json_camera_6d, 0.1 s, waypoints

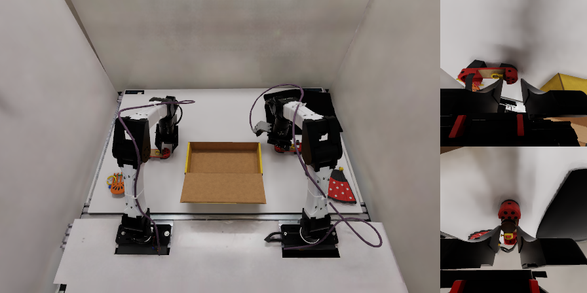R 295 -7 1071, 7 55 83, 20 -83 53, 34. L -248 13 1078, -20 55 81, 98 5 20, 45. Camera 946, -2 -54 -84
{"right": {"position": [0.295, -0.007, 1.071], "rotation": [-0.977, -0.126, 0.170, 0.198, -0.827, 0.527], "gripper": 0.034}, "left": {"position": [-0.248, 0.013, 1.078], "rotation": [-0.067, -0.833, 0.549, 0.978, 0.054, 0.202], "gripper": 0.045}}

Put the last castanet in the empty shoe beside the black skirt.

{"right": {"position": [0.297, -0.003, 1.086], "rotation": [-0.977, -0.140, 0.163, 0.205, -0.832, 0.515], "gripper": 0.032}, "left": {"position": [-0.247, 0.015, 1.078], "rotation": [-0.062, -0.831, 0.552, 0.979, 0.058, 0.197], "gripper": 0.040}}
